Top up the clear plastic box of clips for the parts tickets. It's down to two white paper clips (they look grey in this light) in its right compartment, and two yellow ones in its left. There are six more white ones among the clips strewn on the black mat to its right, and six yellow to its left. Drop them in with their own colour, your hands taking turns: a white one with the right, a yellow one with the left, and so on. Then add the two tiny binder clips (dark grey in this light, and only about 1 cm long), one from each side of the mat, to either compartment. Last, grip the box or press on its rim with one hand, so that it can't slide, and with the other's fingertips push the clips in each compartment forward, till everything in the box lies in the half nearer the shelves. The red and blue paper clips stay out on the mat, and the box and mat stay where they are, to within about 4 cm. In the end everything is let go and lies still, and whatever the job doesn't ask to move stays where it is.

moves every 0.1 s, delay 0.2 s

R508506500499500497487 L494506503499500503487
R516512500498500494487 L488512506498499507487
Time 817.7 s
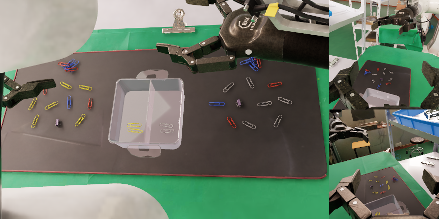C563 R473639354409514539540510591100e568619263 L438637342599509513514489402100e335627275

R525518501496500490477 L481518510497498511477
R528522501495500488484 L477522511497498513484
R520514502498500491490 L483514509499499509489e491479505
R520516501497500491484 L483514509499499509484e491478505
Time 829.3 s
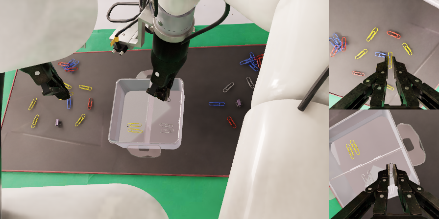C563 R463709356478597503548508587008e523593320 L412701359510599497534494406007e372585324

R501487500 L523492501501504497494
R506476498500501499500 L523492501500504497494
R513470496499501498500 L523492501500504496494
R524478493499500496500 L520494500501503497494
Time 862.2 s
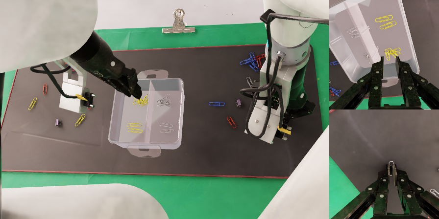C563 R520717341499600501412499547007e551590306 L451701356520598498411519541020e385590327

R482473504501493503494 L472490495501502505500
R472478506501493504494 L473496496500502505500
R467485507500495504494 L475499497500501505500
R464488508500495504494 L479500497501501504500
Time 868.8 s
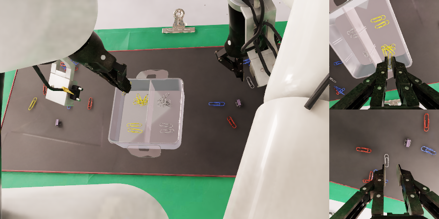C563 R507708363497600500405497468019e528588319 L449696357518598498413517547007e384587327

R503506500500497500500 L505506501
R503506500500497500500 L505506502500499499494
R503504500 L504504501
R501502500 L501502500
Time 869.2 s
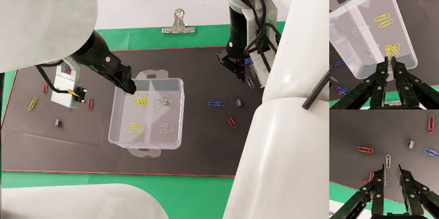C563 R508710364498600500407498465019e527589319 L451697357520598498414519547007e385588327

hold
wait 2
R501503501 L500504500
R501507501 L500509500
R501510500 L500515499
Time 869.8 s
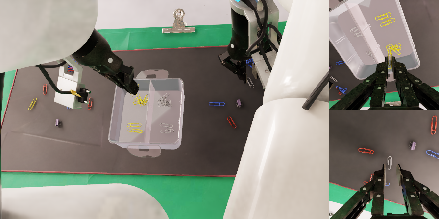C563 R508711364498600500407498464019e527590319 L452698357521598498414519546007e385589327

R500512500 L499519500
R500510500 L499515500
R499507499 L500510499
R500505500 L501504499500500500514
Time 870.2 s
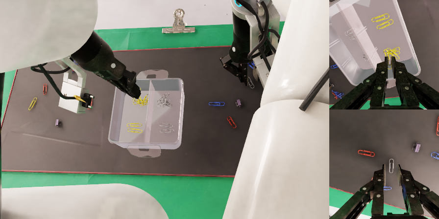C563 R509715364498600500407498464019e527592319 L452704357521598498413519546007e385592327

R500505500 L500502500500500500514
R500503500500501500480 L500494500500500500512
R500502500500501500480 L500488500
R497502499500500500489 L496477501499498501500
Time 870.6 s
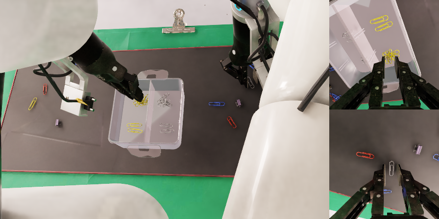C563 R509717364498600500407498464015e526593319 L452706357521598498413519546018e385593327

R496501498500500500494 L491470501
R495497498500500501494 L479477503500498502500
R495492498499500501494 L467487503500498504500
R497489499 L464493503500498504500
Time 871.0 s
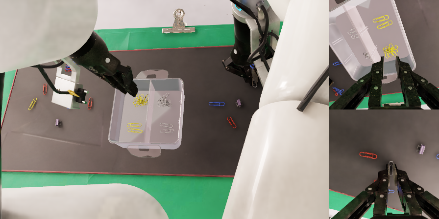C563 R509717364499600500406499465007e526593319 L449698357520598498412519544020e384588327

R492484499500501502494 L465496503500499504500
R486481497 L463500502500498504500
R487480497500501502494 L463502502500498504500
R479482495500501504494 L464503503500498504500
